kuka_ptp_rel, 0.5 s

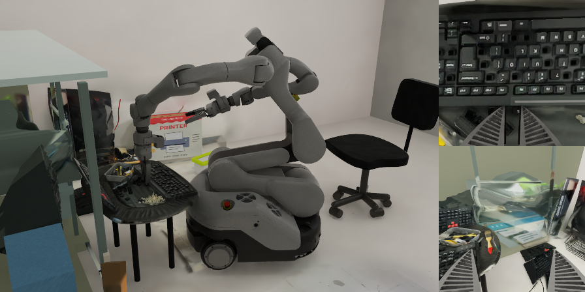R joints -128 4 9 -163 4 -16 7, 336 -263 213, 93 0 -36, 1 -100 2, 119. L joints -44 27 125 -79 -3 -13 -57, 518 110 27, 0 -2 -100, -46 89 -1, 21. Base. Camera 249 1891 837, -4 -94 -34, -100 4 0

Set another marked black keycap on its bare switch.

L: PTP_REL {A1 0.71, A2 -0.42, A3 0.07, A4 0.82, A5 0.27, A6 -0.15, A7 0.43}
L: GRIP(22.3)
